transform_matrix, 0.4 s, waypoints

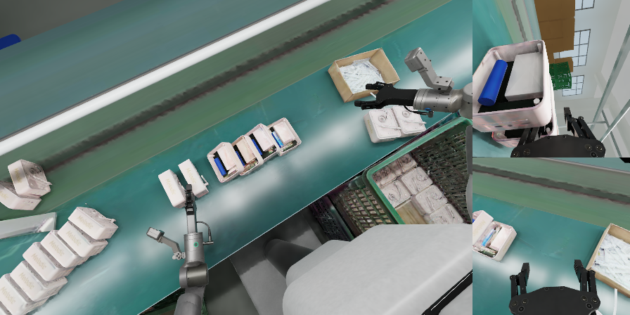R 355 -434 202, 73 31 -61, 37 -93 -3, 72. L 395 196 96, 92 -39 -3, 0 -7 100, 30. Camera 218 123 815, 26 -15 -95, -51 -86 0
right matrix: 0.575 0.373 0.728 0.355 0.205 -0.927 0.314 -0.434 0.792 -0.031 -0.610 0.202; gripper: 0.072
left matrix: 0.392 -0.002 0.920 0.395 0.917 -0.071 -0.392 0.196 0.066 0.997 -0.026 0.096; gripper: 0.030

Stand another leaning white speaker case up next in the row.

left matrix: 0.401 -0.014 0.916 0.366 0.898 -0.193 -0.396 0.166 0.182 0.981 -0.065 0.146
